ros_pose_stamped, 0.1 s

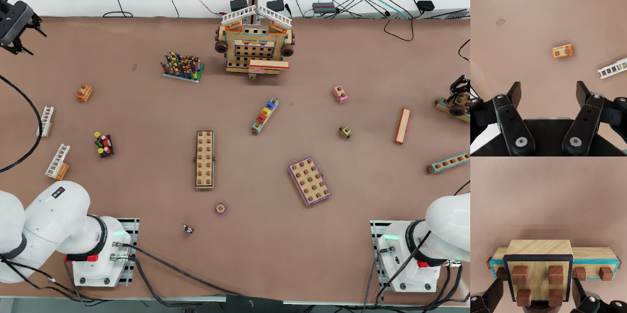R 514 -813 52, -31 19 -93, -52 -85 0, 83. L 582 707 308, 14 -8 -99, -85 50 -16, 70. Camera -49 58 1044, 33 1 -95, 1 -100 -1
right_pose: {position: {x: 0.5144, y: -0.8127, z: 0.0515}, orientation: {x: -0.947, y: 0.265, z: 0.176, w: 0.051}}
right_gripper: {position: 0.0827}
left_pose: {position: {x: 0.5824, y: 0.7069, z: 0.3084}, orientation: {x: -0.493, y: 0.866, z: -0.070, w: 0.039}}
left_gripper: {position: 0.0699}

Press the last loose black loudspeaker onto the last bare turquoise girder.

right_pose: {position: {x: 0.5146, y: -0.8172, z: 0.0587}, orientation: {x: -0.947, y: 0.268, z: 0.171, w: 0.053}}
right_gripper: {position: 0.0826}
left_gripper: {position: 0.0701}
